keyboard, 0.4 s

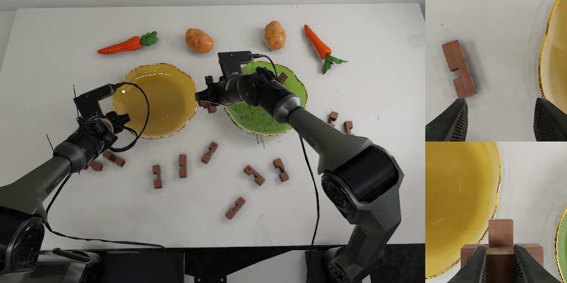R 1 718 413, -39 84 38, 91 28 30, 17. L -290 760 345, -27 84 47, 89 3 45, 43. Camera 850, 0 93 37, 100 0 0

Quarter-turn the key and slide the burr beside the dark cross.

R> d66 f16 w36 k2 e4 l12 x15 L> a17 f29 s5 q13 l2
